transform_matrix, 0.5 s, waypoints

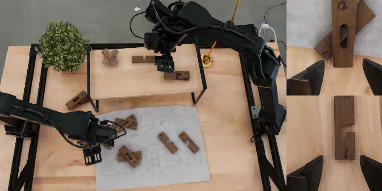R 220 -38 179, -1 32 -95, 100 -1 -1, 45. L -52 203 42, 0 2 -100, -97 -24 -1, 46. Camera -201 26 926, 35 -2 -94, -2 -100 1
right matrix: 0.012 1.000 -0.006 0.220 0.949 -0.010 0.315 -0.038 0.315 -0.010 -0.949 0.179; gripper: 0.045
left matrix: 0.245 -0.970 0.001 -0.052 -0.969 -0.245 0.021 0.203 -0.020 -0.006 -1.000 0.042; gripper: 0.046

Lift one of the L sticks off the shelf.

right matrix: 0.009 1.000 -0.006 0.225 0.949 -0.006 0.316 -0.029 0.316 -0.009 -0.949 0.177; gripper: 0.046
left matrix: 0.235 -0.972 0.010 -0.054 -0.972 -0.235 0.030 0.205 -0.027 -0.017 -0.999 0.038; gripper: 0.045
